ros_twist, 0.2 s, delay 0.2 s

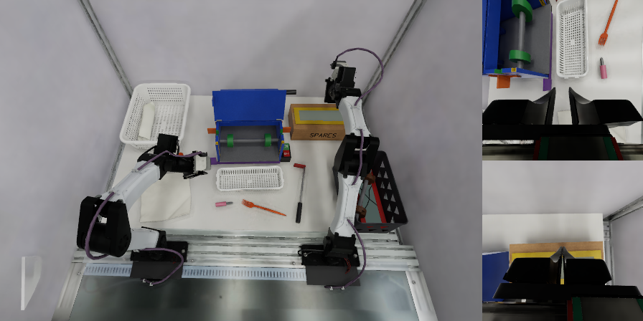R 645 -359 149, 80 -4 -59, -2 -100 4, 0. L 284 154 120, 24 -78 -57, -95 -7 -31, 26. Camera -171 2 960, 51 2 -86, 3 -100 0

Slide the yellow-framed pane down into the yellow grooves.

right_twist: {linear: {x: 0.003, y: -0.001, z: 0.001}, angular: {x: 0.02, y: 0.00, z: 0.02}}
right_gripper: {position: 0.000}
left_twist: {linear: {x: -0.010, y: 0.022, z: -0.013}, angular: {x: -0.04, y: 0.00, z: -0.03}}
left_gripper: {position: 0.025}
